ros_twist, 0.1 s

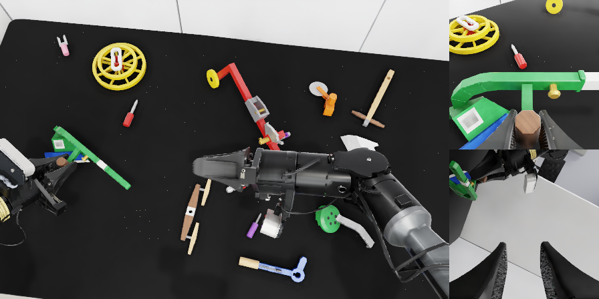R 292 36 237, 4 99 -15, -43 15 89, 25. L 327 301 85, 73 -47 -50, -56 -83 -2, 16. Camera 103 -8 800, 36 3 -93, 9 -100 0

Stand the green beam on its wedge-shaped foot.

right_twist: {linear: {x: 0.000, y: 0.000, z: 0.000}, angular: {x: 0.00, y: 0.00, z: 0.00}}
right_gripper: {position: 0.025}
left_twist: {linear: {x: 0.002, y: 0.016, z: -0.007}, angular: {x: 0.01, y: 0.04, z: 0.03}}
left_gripper: {position: 0.000}
